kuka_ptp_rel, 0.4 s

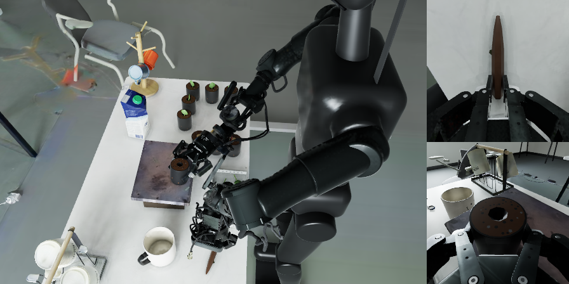R joints 36 -2 20 59 44 7 3, 437 57 132, 59 74 -31, 78 -62 0, 63. L joints -70 24 29 -80 -37 26 23, 290 244 19, 0 1 -100, 98 -22 0, 17. Camera 240 753 1057, 8 -67 -73, -99 -12 0

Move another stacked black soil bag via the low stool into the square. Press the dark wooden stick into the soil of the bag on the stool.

R: GRIP(52.6)
L: PTP_REL {A1 0.17, A2 -0.04, A3 0.02, A4 0.19, A5 0.10, A6 -0.11, A7 -0.04}
L: GRIP(2.9)
